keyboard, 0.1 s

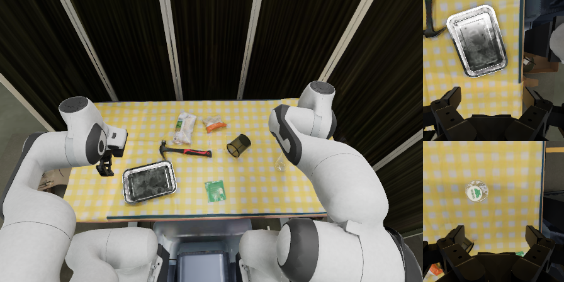R 326 819 497, 0 100 0, -5 0 -100, 85. L -349 798 405, -2 100 0, -2 0 -100, 85. Camera 1111, 1 84 54, 100 -2 0

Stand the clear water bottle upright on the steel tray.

R> d11 f6 w8 L> a14 s6
